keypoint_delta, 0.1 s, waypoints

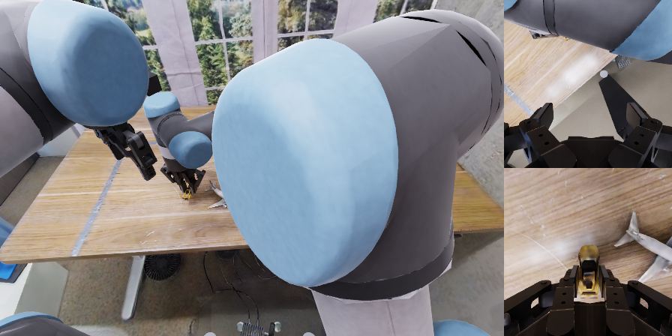R -201 564 460, 1 100 -1, 97 -1 -23, 23. L -224 314 312, 1 100 1, 80 -1 -60, 85. Camera 623, -1 72 69, 100 1 0

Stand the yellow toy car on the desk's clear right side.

R501461499520499497476500507 L500500500
